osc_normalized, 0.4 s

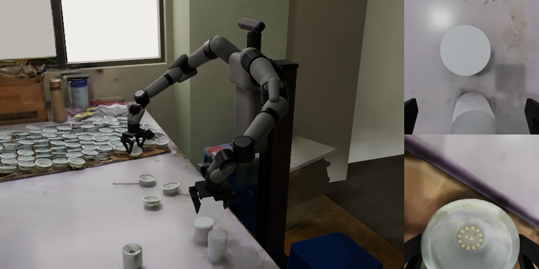R 437 -311 39, 1 0 -100, 79 62 1, 75. L 375 518 144, -3 -30 -95, -100 6 1, 89. Camera 845 1693 849, -33 -88 -34, -94 35 0

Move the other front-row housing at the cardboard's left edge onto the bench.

[-0.027, 0.049, 0.351, 0.002, 0.008, 0.000, -0.55, 0.000, 0.000, 0.000, 0.000, 0.000, 0.000, -0.98]
